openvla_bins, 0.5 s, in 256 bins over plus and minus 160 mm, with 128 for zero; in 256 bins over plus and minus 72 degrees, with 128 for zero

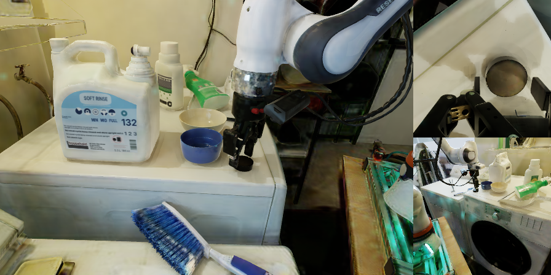R 84 50 587, -6 87 48, -65 33 -68, 63. Camera 339, 5 -88 -47

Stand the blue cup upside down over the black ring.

109 112 102 153 145 140 141
